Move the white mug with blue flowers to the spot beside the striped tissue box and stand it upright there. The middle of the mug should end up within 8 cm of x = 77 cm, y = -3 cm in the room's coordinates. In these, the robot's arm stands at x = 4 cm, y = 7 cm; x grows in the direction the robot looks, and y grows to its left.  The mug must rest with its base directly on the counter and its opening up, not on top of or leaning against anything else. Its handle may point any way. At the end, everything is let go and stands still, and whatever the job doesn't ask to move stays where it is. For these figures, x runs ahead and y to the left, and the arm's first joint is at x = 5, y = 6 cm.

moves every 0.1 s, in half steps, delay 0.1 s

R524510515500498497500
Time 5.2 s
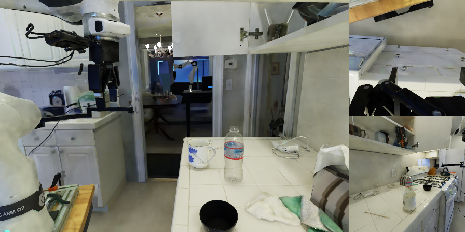C512 R453521378495600501503499600089e340461355

R549522529502498494500
R549522529502498494500
R558530536502498494487
R567534544505498491487
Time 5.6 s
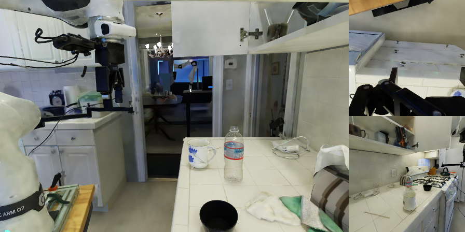C512 R458522380498600501501499600088e342459355

R578538550506496490489
R560530541505498491500
R562532542505498491489
R569534546506498487489
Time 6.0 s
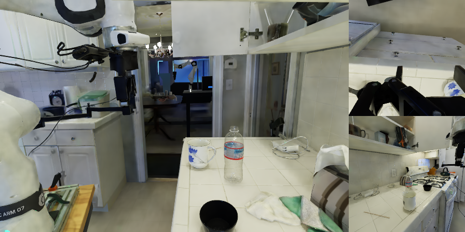C512 R468527386504600503498497600073e349454356

R577538552507496485491
R559532542506498490500
R560534541506496490490
R567534544507496485490
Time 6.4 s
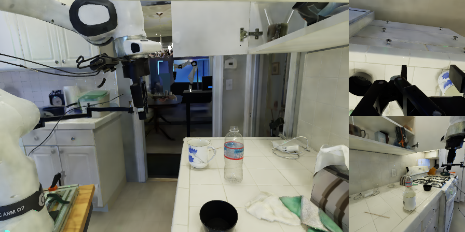C512 R478532392510599506496495600062e356450357

R576538549509494484491
R558534539506496487500
R560536541506494487491
R566538543507494485491
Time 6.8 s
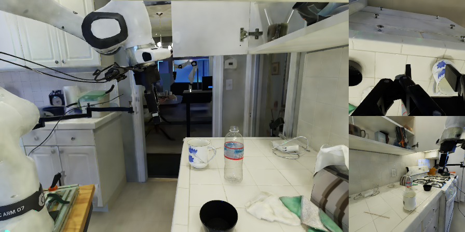C512 R487536397518598508494493600053e363447358

R575542548509492484492
R558536539508494488500
R561540539506492490500
R567540541506492487500
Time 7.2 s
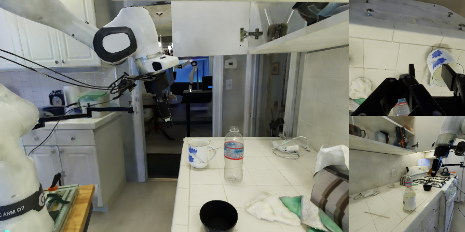C512 R495541402524596511491491599045e370445360

R576544546507492485500
R561536539506494490500
R564540539505494491500
R567540541505494491500
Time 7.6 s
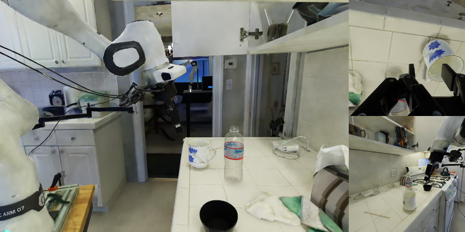C512 R503547407530594514488489599045e380443362

R570540541505494491500
R564538539504494493500
R557536532502494494500
R547532525501496496500
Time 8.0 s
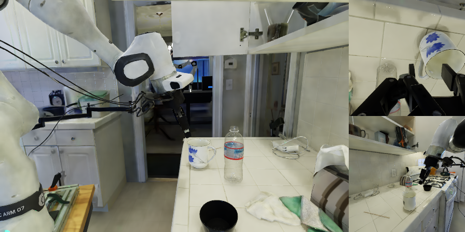C512 R511554412533593516486488598045e391443365

R540528521
R534522516
R532516512
R529514509
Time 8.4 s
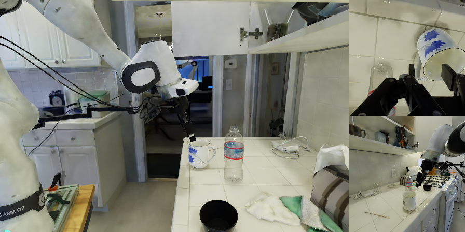C512 R514558415533593517485487598045e398443367

R528512508
R528514508
R526512506
R523508504
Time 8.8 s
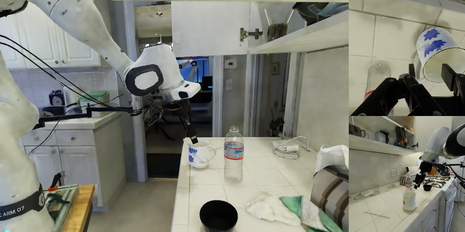C512 R516560416533593517485488598045e401443367

R521502503
R518500500
R517498501
R516498500
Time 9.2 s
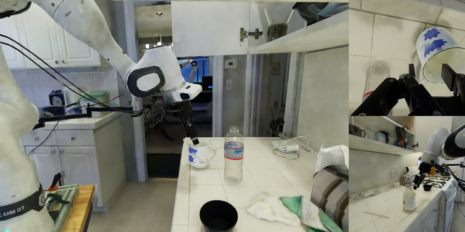C512 R516561416533593517485488598045e402444368

R516498500
R513498500
R508500499
R506500500
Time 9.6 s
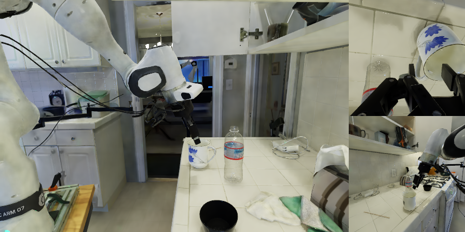C512 R518560416534592517484488598045e403444368

hold
hold
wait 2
R508522506
R518544513502498501500
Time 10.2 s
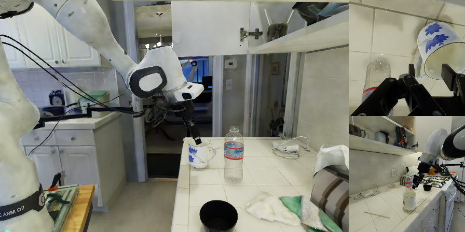C512 R519561416535592517485488598045e405444368

R524560518
R530570517
R528562516
R525552514
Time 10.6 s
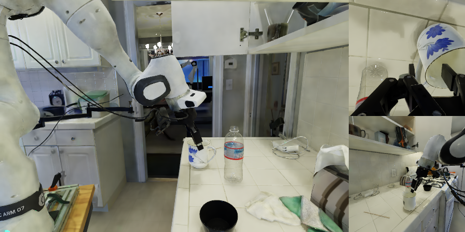C512 R522569418534592517484487598045e412446370

R519532508500500500460
R513516503500500500460
R508504499500500500460
R505498497500500500467
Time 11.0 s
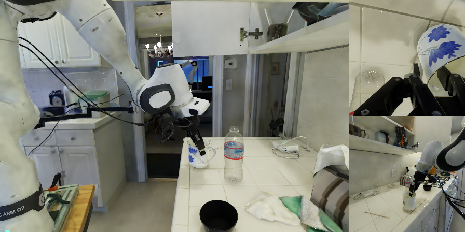C512 R524574420534592518484487598024e417448371

R503498497500500500476
R500498497499500502485
R500500497499500502494
R500500497499500502494
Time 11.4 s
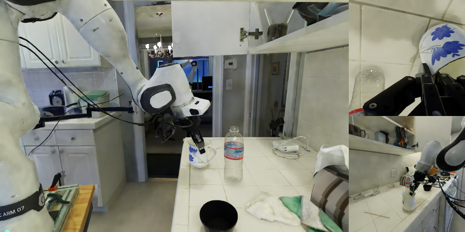C512 R524573420534592518484487598007e418448371

R500500497499500502494
hold
hold
hold
hold
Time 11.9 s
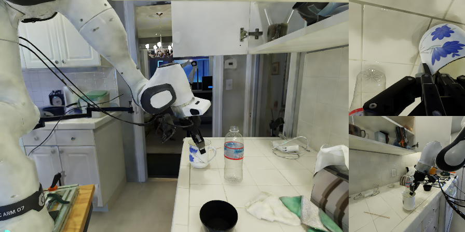C512 R524573419534593517484487598007e418448371

R496484502
R496468502
R496438502
R497412500
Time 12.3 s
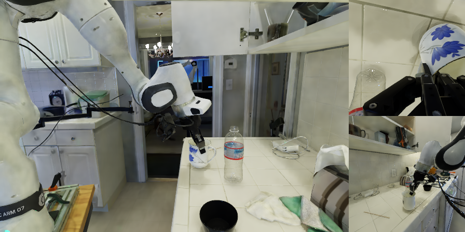C512 R524572419532593517484488598007e416447371

R494420500
R492442501
R489468501
R490484502
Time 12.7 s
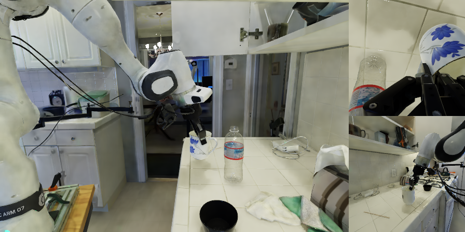C512 R525564419533593516484489598007e412446370

R490490502
R490490502
R490490502
R492492501
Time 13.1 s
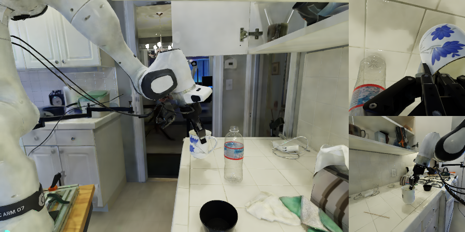C512 R525563419533593517485488598007e411446370

R491494498
R494498498
R496500499
hold
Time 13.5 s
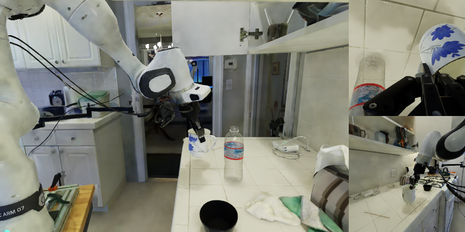C512 R524562419533593517484487598007e410445369

hold
hold
hold
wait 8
R523488517
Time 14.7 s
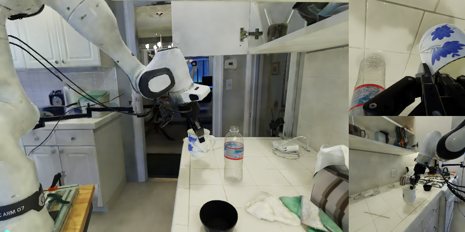C512 R524562419533593517484488598007e410445370

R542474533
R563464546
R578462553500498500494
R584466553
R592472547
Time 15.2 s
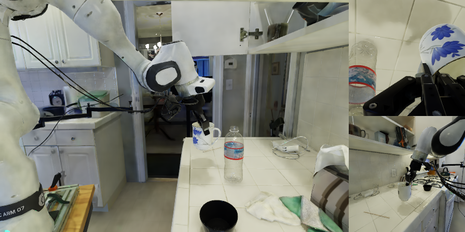C512 R532555426535592519482487597007e413447371

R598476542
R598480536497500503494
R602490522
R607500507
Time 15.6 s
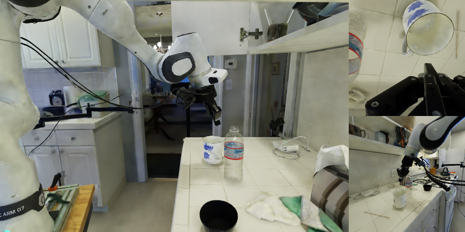C512 R544548431535591520481486597000e421449372

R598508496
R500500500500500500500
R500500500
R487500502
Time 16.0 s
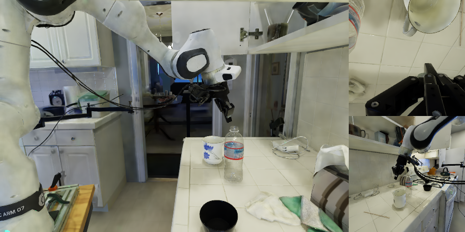C512 R552547431535591520481485597000e426452373

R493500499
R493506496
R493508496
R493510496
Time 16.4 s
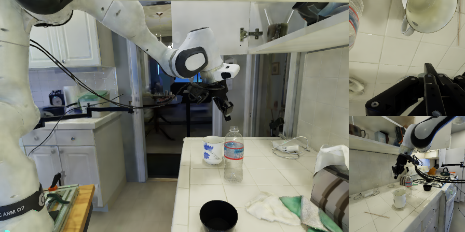C512 R552546431536591521481485597000e426452373

R493510496499500502540
R493510496499500502540
R494508498499500502539
R496504499500500500531
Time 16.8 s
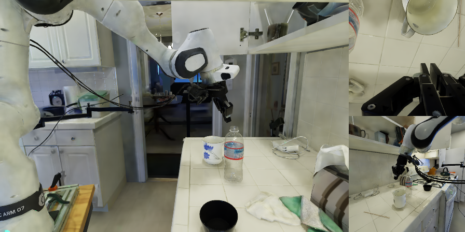C512 R551547431535591520481486597020e426452373

R498500499500502500522
R500498500500502500514
R500498500500502500505
hold
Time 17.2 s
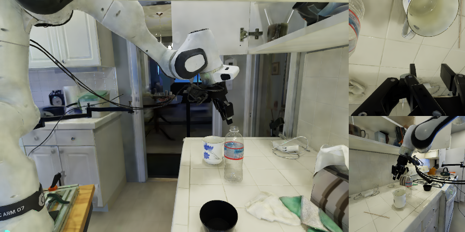C512 R551547431535592520481486597042e426452373

hold
hold
hold
hold
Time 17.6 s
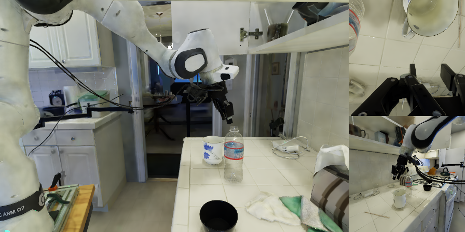C512 R551547431535592520481486597042e426451373

hold
hold
R480514493500512503500
R458528485498522506500
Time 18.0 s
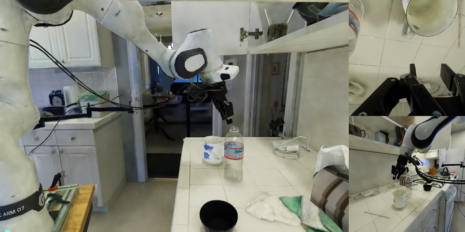C512 R550547431535592520483485597042e425451373

R445538482496534507500
R440542478495540509500
R443548478495544509500
R446554477495546509500
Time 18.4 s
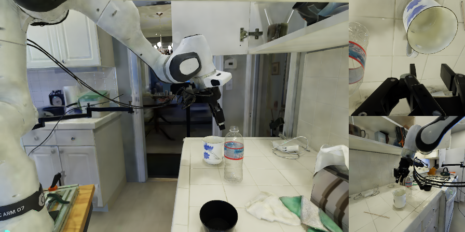C512 R543553429532594514500486599042e423450373

R454568477496534505500
R462580480497524503500
R476560485497512500500
R492558491
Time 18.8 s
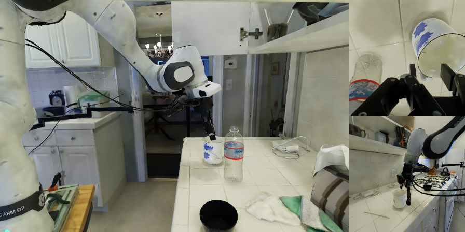C512 R534564426530595506519488597042e422450374

R507560498
R517560501
R520558504
R522542505
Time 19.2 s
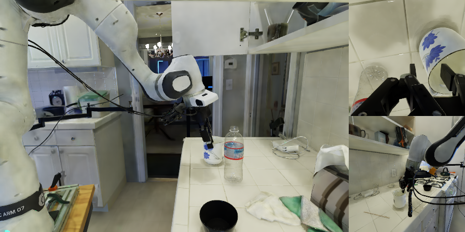C512 R533570425530595505521488597042e424451375

R519526506
R518514507500498497460
R518506507500498497460
R518506507500498497461
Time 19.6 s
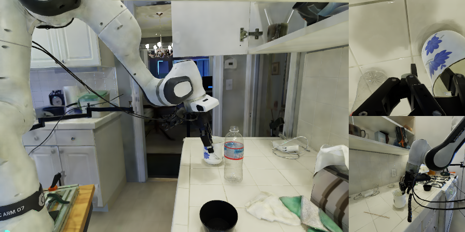C512 R534573424530595506521488597035e426452375

R516506506500498497470
R516508506498498499479
R512508505498500499488
R509508502499500502491
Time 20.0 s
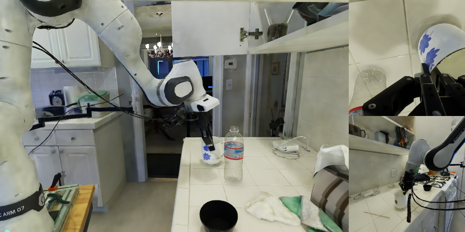C512 R535573425531595506520487597009e426452375

R504508501499500502491
R503508500499500502492
R500508500
R500508500
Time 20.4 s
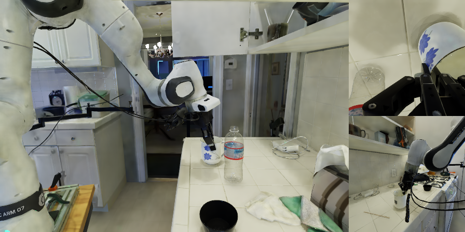C512 R536573426531595506520488597008e427453376

R500508500
R498508499
R498492499
R498476499
R498448499
R497418500
R496420502
R493430502
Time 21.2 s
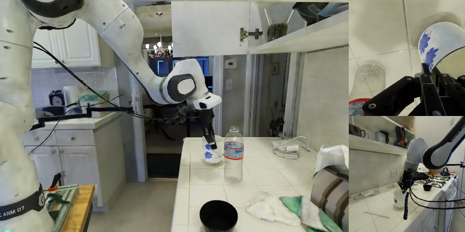C512 R537569425531595504521489597008e426452376

R487448500
R486462501
R486468501
R486468501
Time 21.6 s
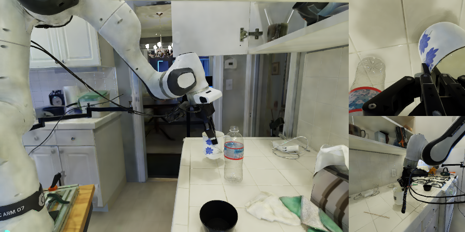C512 R537567425531595504521489597008e424451375

R487470500
R490478497
R492490494
R494500495
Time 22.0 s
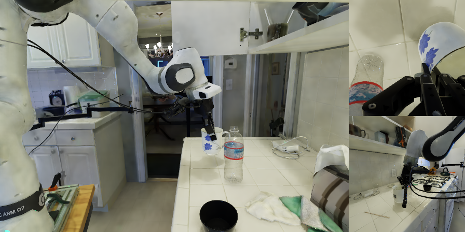C512 R536562426531595505520488597008e422450374

R495506496
R498506499
R502504501
R503502503
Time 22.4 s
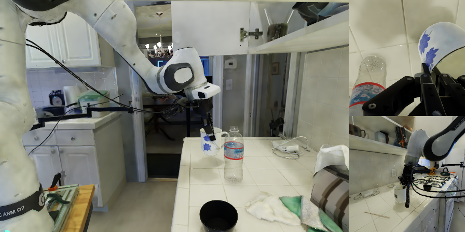C512 R535563425530595505520489597008e422450374

R505500504
R505500504
R505500504
R506500502
R506500502
R504500501
R504500501
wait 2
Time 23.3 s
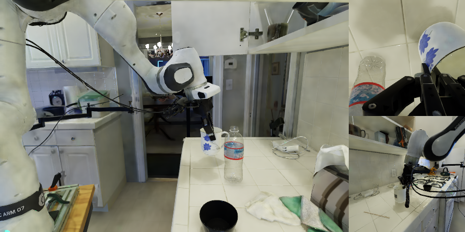C512 R536563425531595505520488597008e422450374

hold
R527496512500498500492
R550488524500494500492
R576484531500490500492
R592484534500488503492
R596488532499488504492
R601492520498486506492
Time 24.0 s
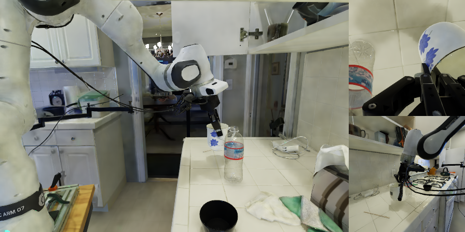C512 R546559429532594508515486598008e428453375

R605494513498486506492
R591498507498486506492
R589502491498486506492
R588504480499484507492
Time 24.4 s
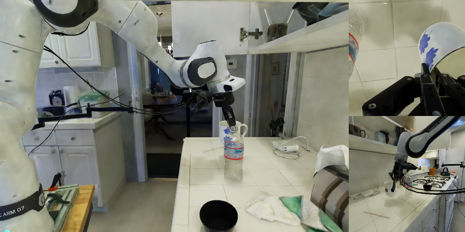C512 R560557429531594510508487599008e436459376

R573504478499484507492
R570506465500484506492
R566508454499482504492
R559508453499484504492
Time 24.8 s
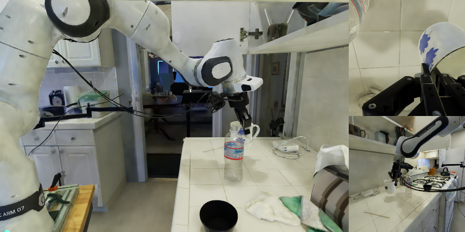C512 R570558422530595512501487599008e443464375

R549508442499482507492
R542508436499482507492
R534506432500482506492
R524506426500482506492
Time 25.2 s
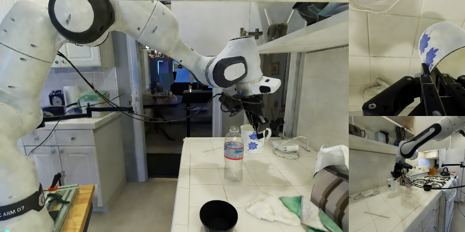C512 R577559411528595514493487599008e447467370

R514506422500482506492
R507506424500482506492
R501510422500484506492
R496514421500484506492
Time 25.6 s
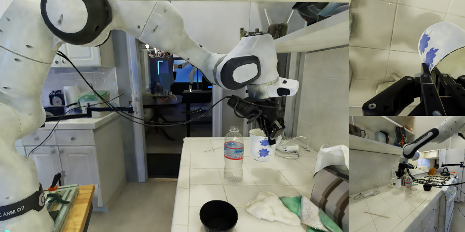C512 R580559397527595516486487598008e449468365

R492520423500486506492
R489534436500490506492
R487544450500492506492
R484546466500494506492
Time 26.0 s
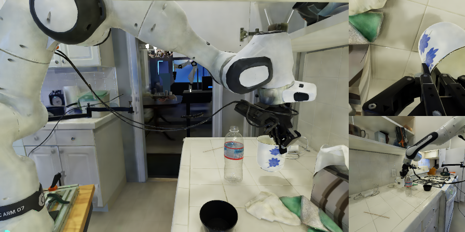C512 R580562385526595517482487598008e449468361

R488542477500496506492
R492532488
R494528498
R496526502
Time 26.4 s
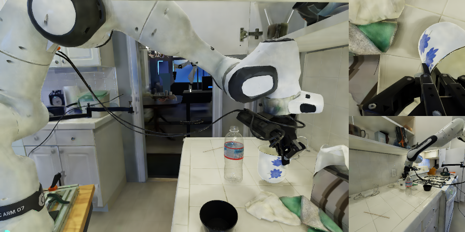C512 R579568379523596517481487597008e451470358

R495526503
R495526503
R495526503
R496526502
